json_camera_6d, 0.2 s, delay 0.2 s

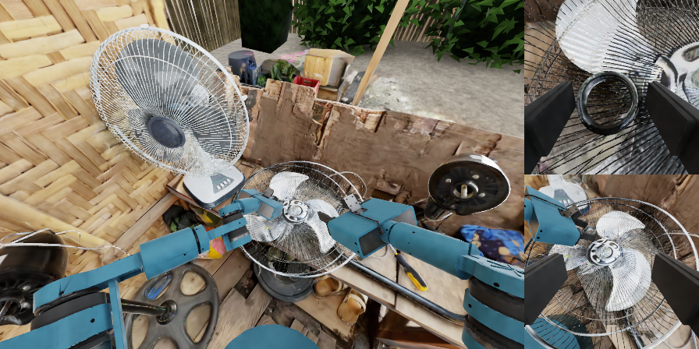R 195 97 481, -27 -6 96, 90 -37 23, 72. L 42 106 730, 43 5 90, 82 40 -41, 59. Camera 727, -7 -65 -76
{"right": {"position": [0.195, 0.097, 0.481], "rotation": [-0.338, -0.929, -0.153, 0.902, -0.366, 0.230], "gripper": 0.072}, "left": {"position": [0.042, 0.106, 0.730], "rotation": [0.379, -0.916, -0.130, 0.822, 0.398, -0.408], "gripper": 0.059}}

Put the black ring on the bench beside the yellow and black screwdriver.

{"right": {"position": [0.195, 0.097, 0.481], "rotation": [-0.338, -0.928, -0.154, 0.902, -0.366, 0.228], "gripper": 0.072}, "left": {"position": [0.042, 0.106, 0.730], "rotation": [0.379, -0.916, -0.130, 0.822, 0.398, -0.408], "gripper": 0.046}}
